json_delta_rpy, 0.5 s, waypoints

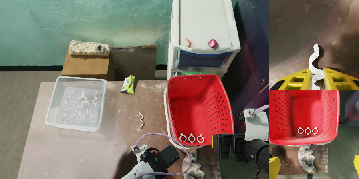R 278 -299 312, 49 -2 -87, -1 -100 1, 94. L 217 -59 17, 3 4 -100, 34 -94 -3, 14. Camera 153 -1 864, 46 -2 -89, -1 -100 1

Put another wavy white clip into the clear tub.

{"right": {"position": {"x": 0.0, "y": 0.1, "z": 0.1}}, "left": {"position": {"x": 38.3, "y": 33.5, "z": 129.5}, "rotation": {"roll": -0.7, "pitch": -2.2, "yaw": -1.3}, "grip": 0.09}}
